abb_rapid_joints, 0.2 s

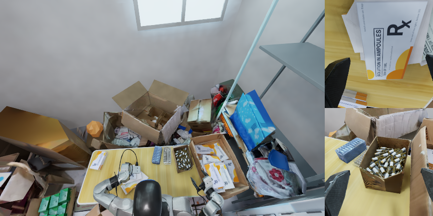R joints 17 -15 -71 -39 21 46 84, 163 -279 215, 88 39 -27, 39 -92 -5, 82. L joints -57 72 -65 -33 15 65 -76, 249 203 96, 13 12 -98, -99 -1 -13, 82. Camera -49 -63 1125, 67 -3 -74, -7 -100 -3
T_ROB_R: MoveAbsJ [17.3,-15.2,-70.7,-39.1,20.7,46.2,83.6], vmax, fine, tool0;
T_ROB_R: g_MoveTo 82.2;
T_ROB_L: MoveAbsJ [-57.5,72.3,-65.2,-33.0,14.9,64.7,-76.5], vmax, fine, tool0;
T_ROB_L: g_MoveTo 82.2;

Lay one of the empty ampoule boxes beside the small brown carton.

T_ROB_L: MoveAbsJ [-57.1,69.2,-66.7,-26.8,14.2,61.1,-76.3], vmax, fine, tool0;
